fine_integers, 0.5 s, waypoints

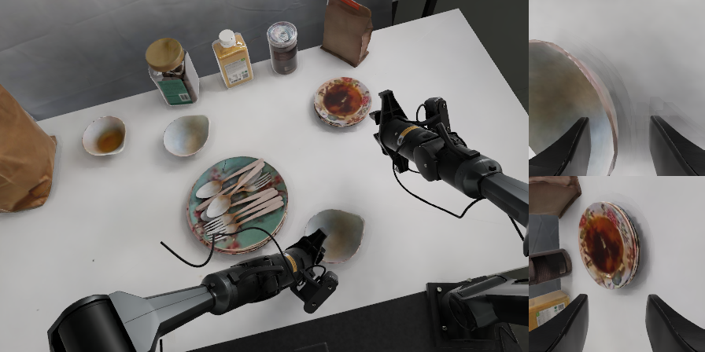R 373 -258 135, 74 9 -66, -66 -8 -75, 40. L 167 -58 38, 25 -47 -84, -39 75 -53, 37. Camera -19 -13 838, 44 1 -90, -23 -97 -12
37317,-25843,13520,-18038,16029,-7233,3977,16729,-5835,3813,-6875,28095,-8126,3679

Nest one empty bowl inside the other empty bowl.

37324,-25839,13517,-18014,16049,-7220,4032,16767,-5868,3843,-6829,28016,-8157,0
